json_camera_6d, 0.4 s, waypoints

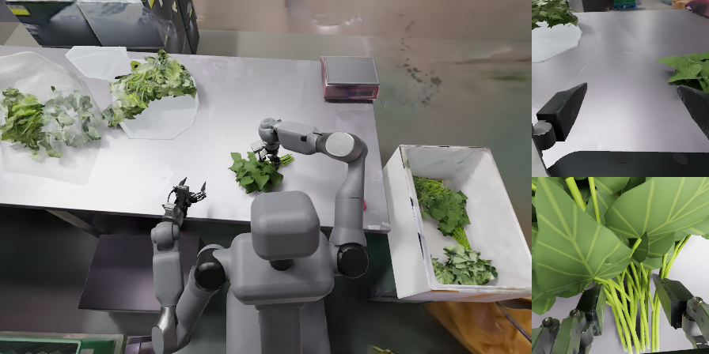R 41 -59 1432, 8 44 90, -43 -79 43, 49. L -310 14 1264, 20 -69 70, 98 19 -9, 88. Camera 1251, -1 -47 -88
{"right": {"position": [0.041, -0.059, 1.432], "rotation": [-0.898, 0.424, -0.123, -0.433, -0.793, 0.429], "gripper": 0.049}, "left": {"position": [-0.310, 0.014, 1.264], "rotation": [0.069, -0.699, -0.712, 0.977, 0.193, -0.094], "gripper": 0.088}}

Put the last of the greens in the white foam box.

{"right": {"position": [0.041, -0.074, 1.406], "rotation": [-0.898, 0.424, -0.123, -0.433, -0.793, 0.429], "gripper": 0.044}, "left": {"position": [-0.310, 0.014, 1.264], "rotation": [0.070, -0.699, -0.712, 0.976, 0.194, -0.094], "gripper": 0.088}}
